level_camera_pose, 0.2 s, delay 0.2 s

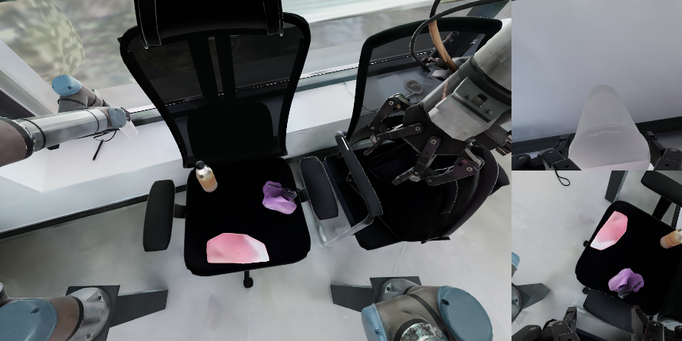R 225 307 176, -17 98 -2, -58 -8 81, 61. L -669 780 695, -3 94 34, -99 1 -11, 80. Camera 950, 0 88 47, 100 0 0
R556577294483598498442492581061 L333695424497594534401501489080

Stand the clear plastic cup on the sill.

L326707423497594534401501489039
